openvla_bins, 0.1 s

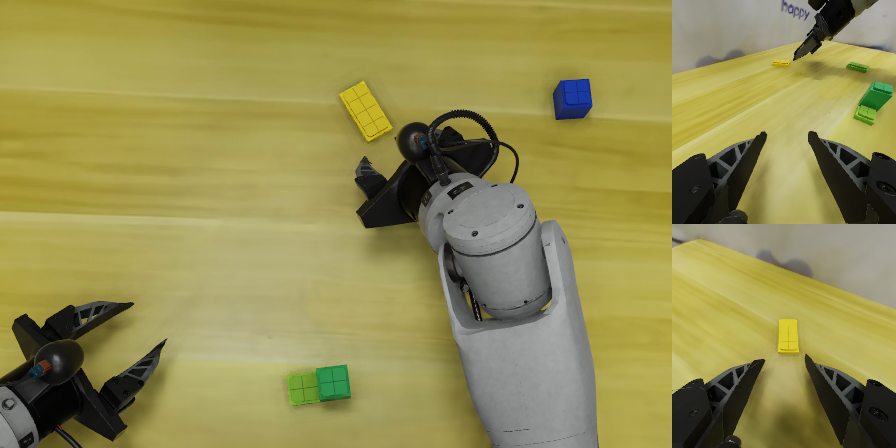R 56 -81 1085, -34 -40 85, 86 -49 11, 57. L -200 103 1030, 59 -44 68, 70 69 -16, 57. Camera 1078, 0 -22 -98

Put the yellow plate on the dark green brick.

127 128 128 128 127 128 180 128 128 128 128 128 128 179
